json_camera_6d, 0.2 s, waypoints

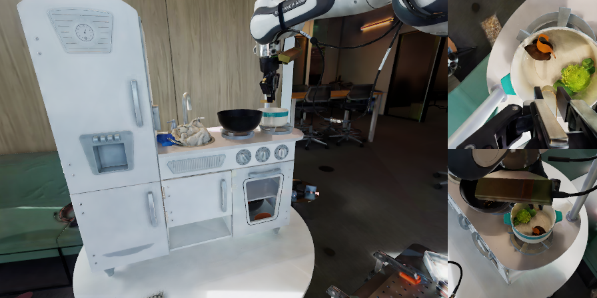R 193 -205 885, 16 85 50, -56 49 -66, 22. Camera 453, -3 -95 -31
{"arm": {"position": [0.193, -0.205, 0.885], "rotation": [0.809, 0.176, -0.560, -0.565, 0.494, -0.661], "gripper": 0.022}}

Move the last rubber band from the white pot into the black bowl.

{"arm": {"position": [0.153, -0.195, 0.857], "rotation": [0.808, 0.180, -0.561, -0.567, 0.497, -0.657], "gripper": 0.012}}
